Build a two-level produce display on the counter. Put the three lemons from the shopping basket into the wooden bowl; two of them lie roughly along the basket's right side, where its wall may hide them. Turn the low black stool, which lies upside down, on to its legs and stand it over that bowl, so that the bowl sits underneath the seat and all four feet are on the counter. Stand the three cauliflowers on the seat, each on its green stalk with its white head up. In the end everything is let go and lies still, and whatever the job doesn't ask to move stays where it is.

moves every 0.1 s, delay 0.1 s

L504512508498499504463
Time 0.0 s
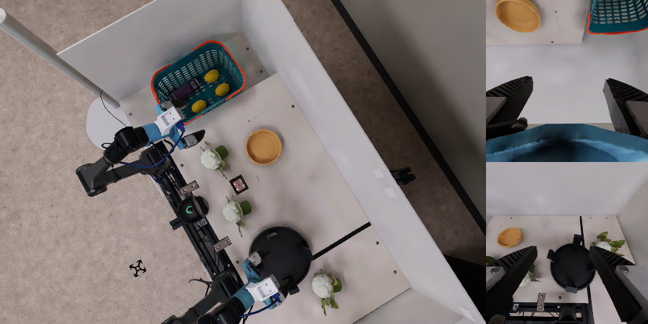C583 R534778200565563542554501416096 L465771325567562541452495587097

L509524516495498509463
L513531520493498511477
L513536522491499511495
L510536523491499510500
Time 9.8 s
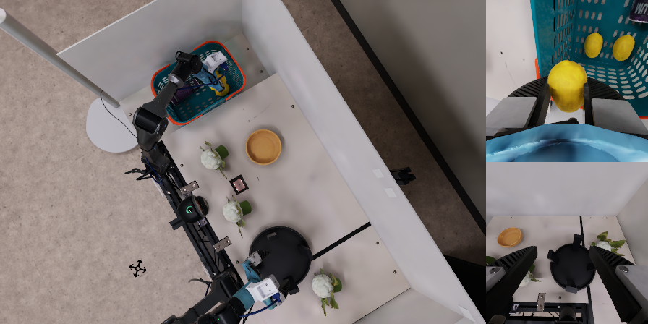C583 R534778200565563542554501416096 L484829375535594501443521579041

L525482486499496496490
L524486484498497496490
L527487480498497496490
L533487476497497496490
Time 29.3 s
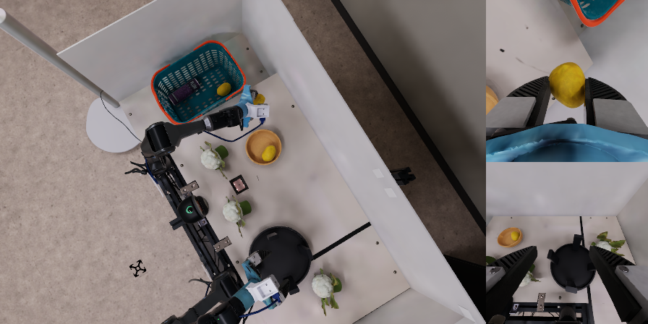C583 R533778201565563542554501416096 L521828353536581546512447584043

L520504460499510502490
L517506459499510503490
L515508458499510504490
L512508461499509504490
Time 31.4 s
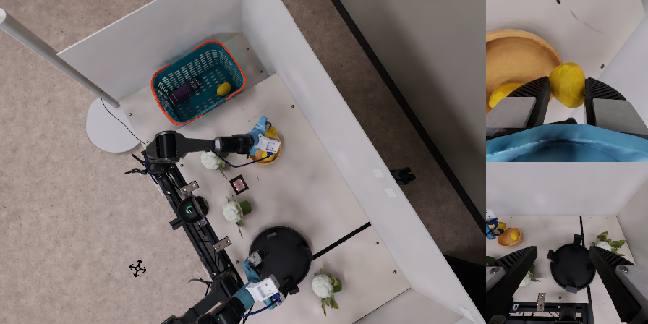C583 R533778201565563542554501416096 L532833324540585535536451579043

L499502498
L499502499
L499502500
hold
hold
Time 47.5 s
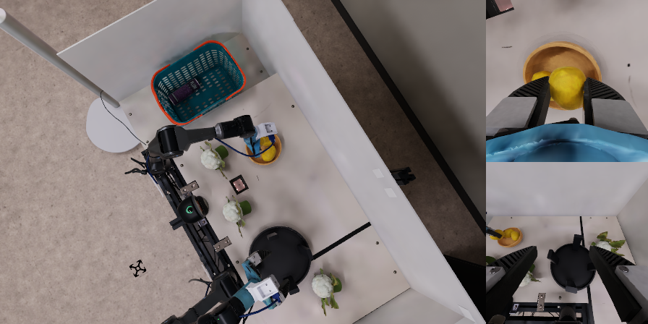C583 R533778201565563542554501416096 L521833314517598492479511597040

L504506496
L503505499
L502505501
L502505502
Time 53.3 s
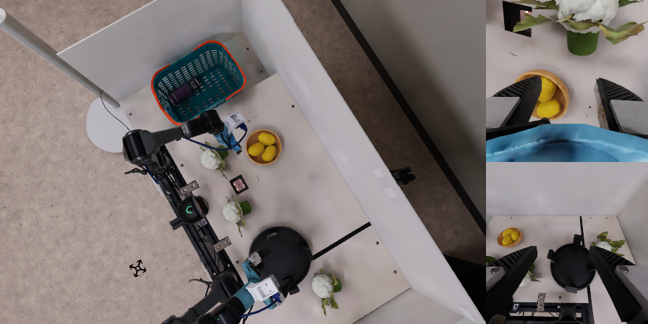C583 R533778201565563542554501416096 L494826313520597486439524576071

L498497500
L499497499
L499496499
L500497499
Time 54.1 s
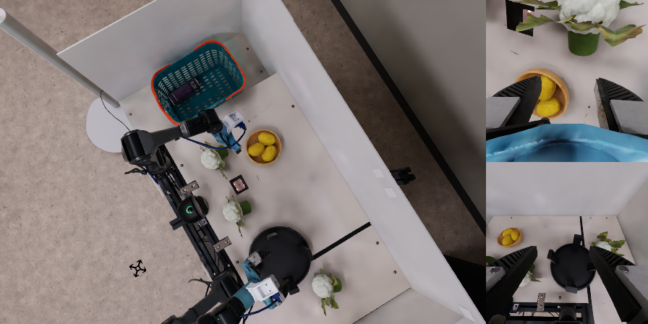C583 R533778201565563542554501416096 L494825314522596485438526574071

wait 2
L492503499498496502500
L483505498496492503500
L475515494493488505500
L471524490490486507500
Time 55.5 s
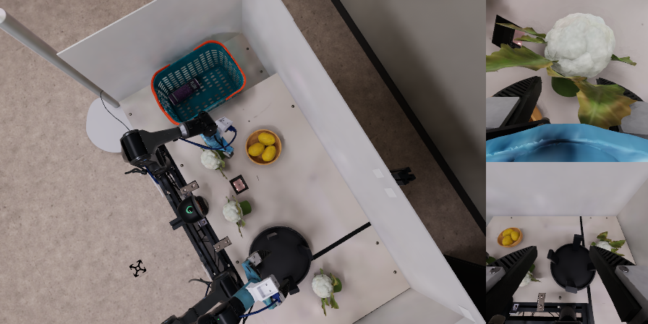C583 R533778201565563542554501416096 L483842307513596474423526558071

L503517494500501501500
L503513496
L503512497
L502511496
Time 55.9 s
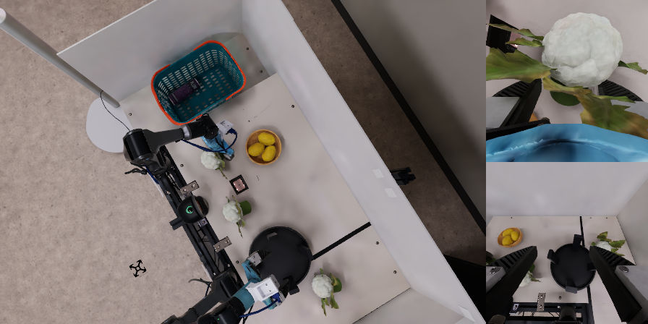C583 R533778201565563542554501416096 L483846306513596474422526557071

L501512496
L501512496
L501511496
L502508497500501500460
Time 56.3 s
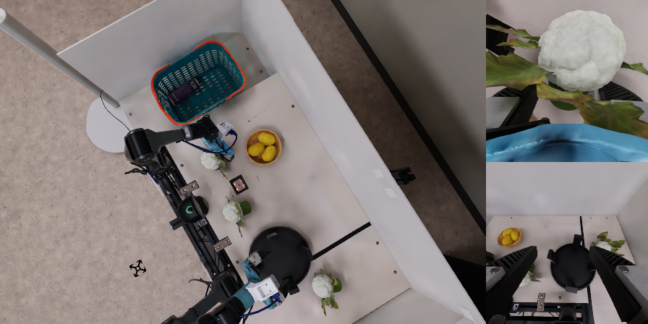C583 R533778201565563542554501416096 L483848305513596474422526557071

L502506498500501500460
L501505498500501501460
L501505498500501501460
L501505498500501500460
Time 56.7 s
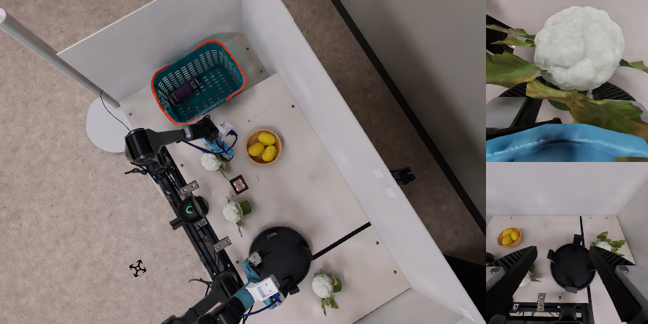C583 R533778201565563542554501416096 L483849305513596474422526557059

L501504498
L501504499
L501504499
L501504499
L501504498
L501504499
L501504499
L501504499
L501504498
L501504498
L501504499
L501504499
L501504498
L502490499
L502477499
L505463503497494499490
L506453509495487497490
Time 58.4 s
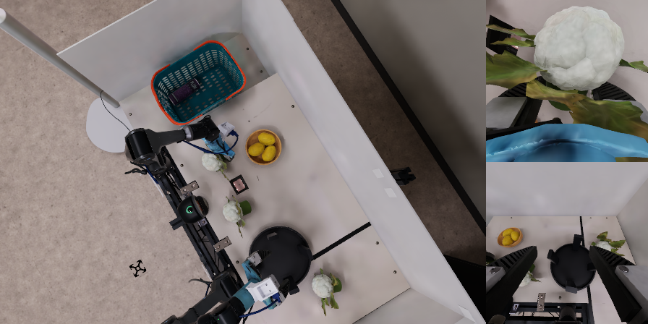C583 R533778201565563542554501416096 L485845304513595473422527557059

L507456515494482496490
L508463518492478495490
L509469518491477495490
L509471519491477494490
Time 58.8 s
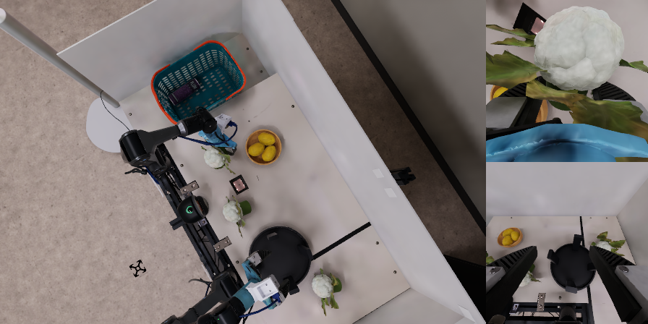C583 R533778201565563542554501416096 L487834310524592470413534536059

L509472520491477493490
L509473521491477493490
L509474521490478493490
L509475522490478493490
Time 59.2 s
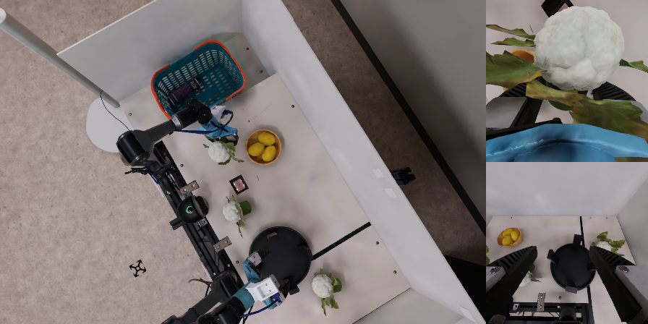C583 R533778201565563542554501416096 L490828317537587468410542509059

L508476523490478492490
L507476524490478492490
L506476525490478492490
L506476526491478492490
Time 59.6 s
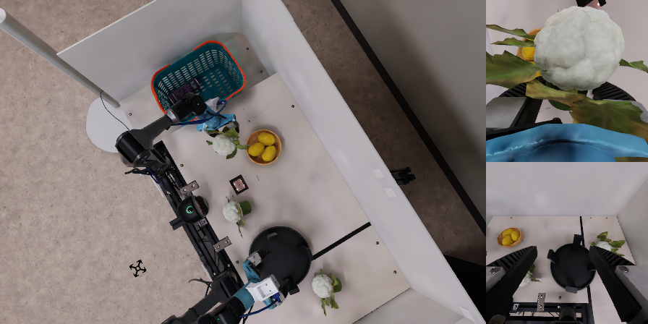C583 R533778201565563542554501416096 L491824324551580470414548481059

L505476527491478492490
L504476529490478492490
L503475531490478491490
L503475531490479491490
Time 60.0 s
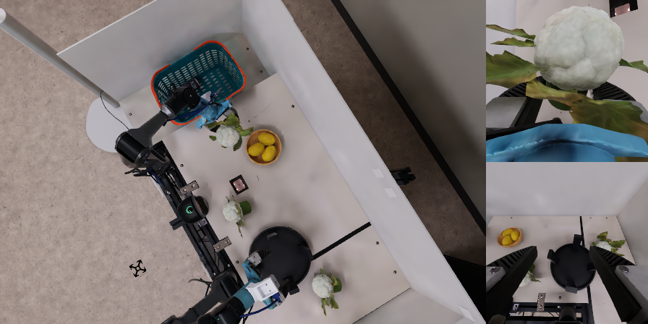C583 R533778201565563542554501416096 L492819332563573475425549455059

L501475532490479491490
L500476533490479491490
L499476533490479491490
L498476533490479490490
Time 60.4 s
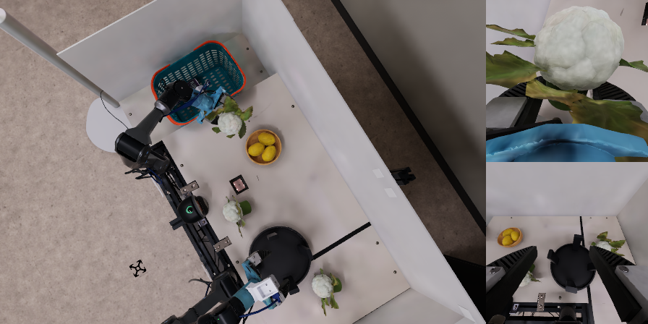C583 R533778201565563542554501416096 L491814342574565483443548434059

L497476535490479490490
L496476536489479490490
L495477536489480490490
L494477534490481490490
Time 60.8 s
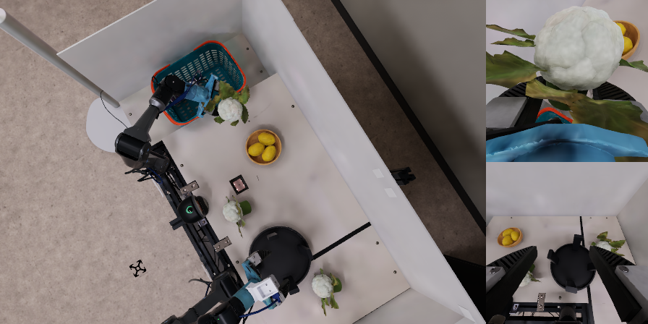C583 R533778201565563542554501416096 L490809352583556494465544417059

L495481526494486492490
L495483522495488493490
L495484519496490494490
L495485517496491494490
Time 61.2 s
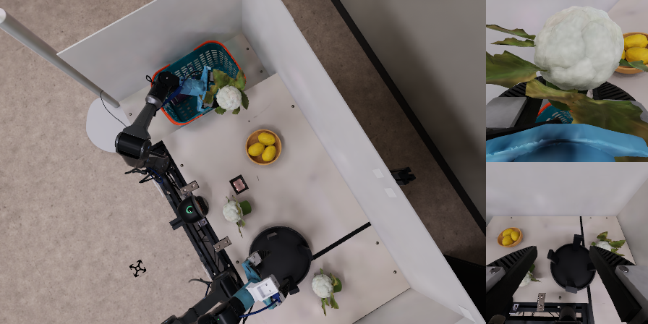C583 R533778201565563542554501416096 L489806359587550502480539410059

L495486516497492495490
L497488511498494496490
L497489510498495496490
L497488510498495496490
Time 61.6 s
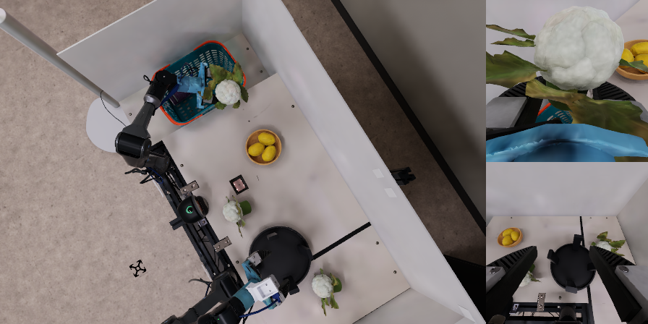C583 R533778201565563542554501416096 L488805362588547506488536407059

L496488511498495496490
L496488511499495496490
L496488511499495496490
L497489508500496497490
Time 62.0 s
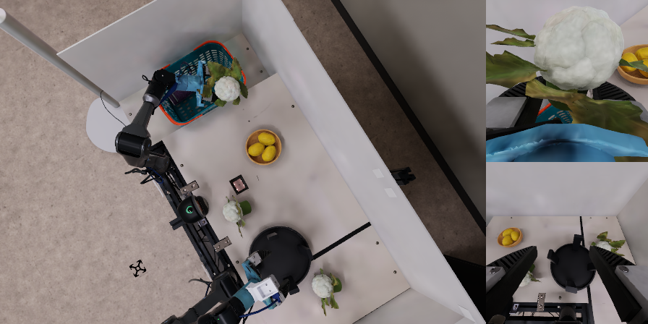C583 R533778201565563542554501416096 L487804364589545509493534406059

L497491505500497498490
L498492504
L498492503
L498492503
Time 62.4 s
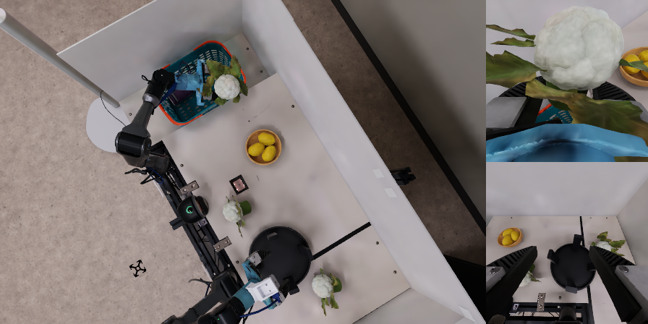C583 R533778201565563542554501416096 L487803365589544510495533406059

L498492502
L498492502
L499493501
L500495499
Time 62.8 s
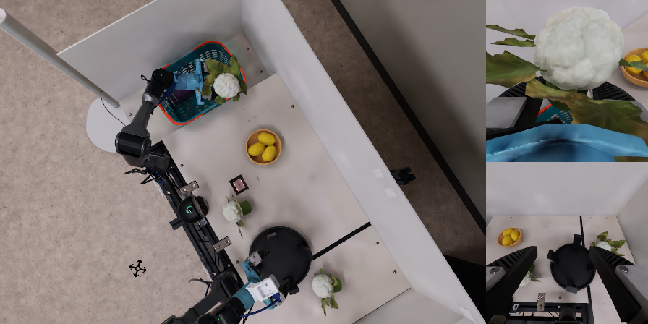C583 R533778201565563542554501416096 L486803366589544512496533406059

L500496498
L500498498
L500499498
hold
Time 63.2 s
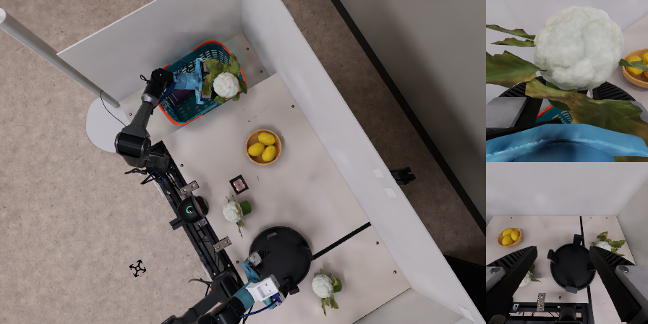C583 R533778201565563542554501416096 L486802366589543512496534406059

hold
hold
hold
R504514503499502505467
R509528507498505511467
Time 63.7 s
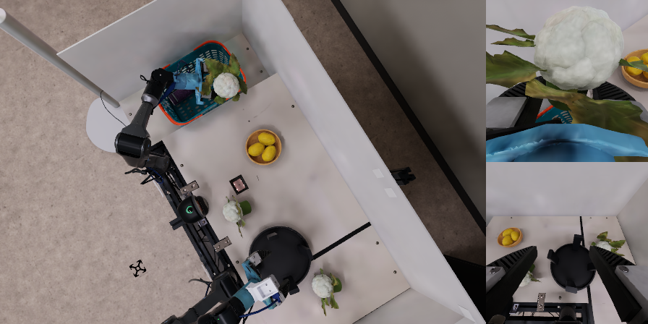C583 R533778201565563542554501416083 L486802366590543512496534406059

R509526506498505510480
R508531508497506511500
R505534511497505511500
R504537512497506512500
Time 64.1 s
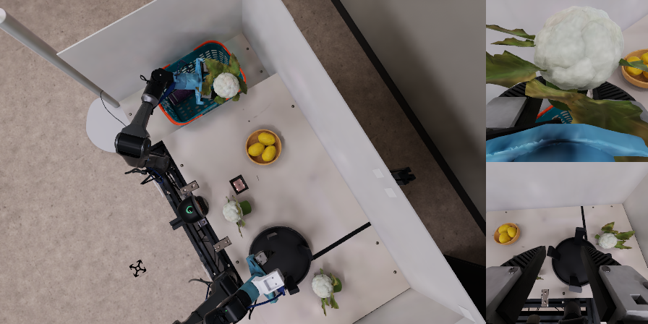C583 R535788204557573537549506413063 L486802366590543512496534406059

R499537516497505510500
R493535521496503508500
R492529520497502506500
R493528519497503504500
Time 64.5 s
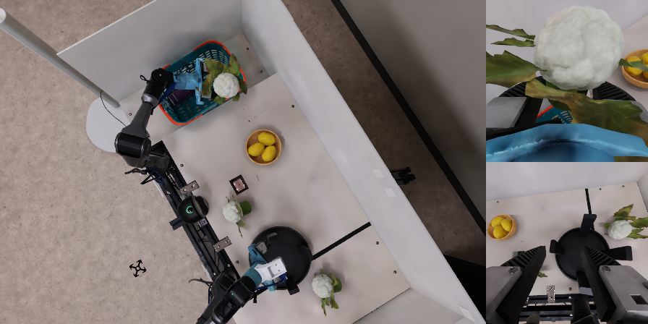C583 R532800210549581533546508412063 L486801366590543512496534406059

R493526518497502502500
R493524517496502501500
R496519513497502501500
R499517508497503500500
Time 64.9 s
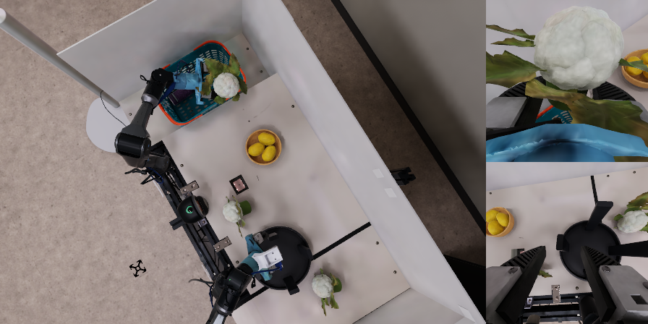C583 R529807215547583530545507411063 L486801366590543512496534406059

R501516505497503499500
R502515503496503498500
R502512503497503498500
R502511502497502498500
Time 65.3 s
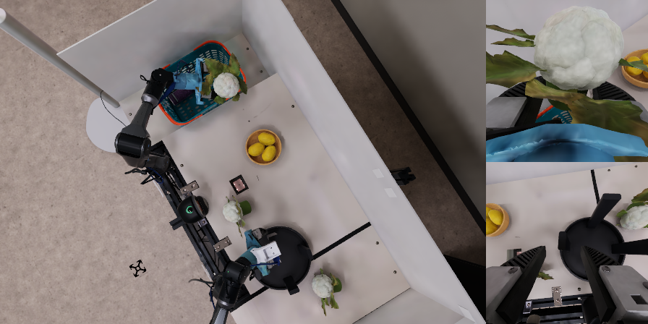C583 R528812217548584526542504409063 L486801366590543512496534406059

R502510502497502498500
R502510501497502498500
R502510501497502498500
R503507501498501499500
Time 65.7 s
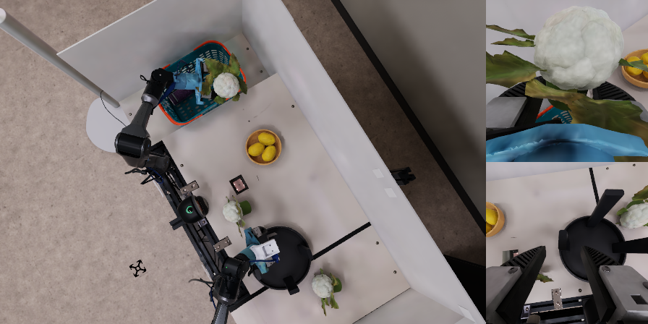C583 R528815217550584523540502408063 L486801366590543512496534406059

R503504501
R502502500
R502502500
R502502499
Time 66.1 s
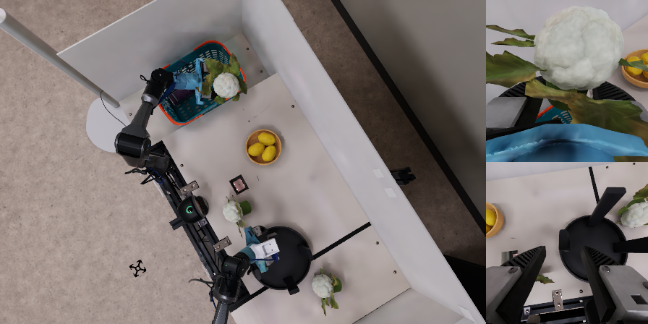C583 R528815218550584523540502408063 L486801366590543512496534406059

R502502499
R502501499
hold
hold
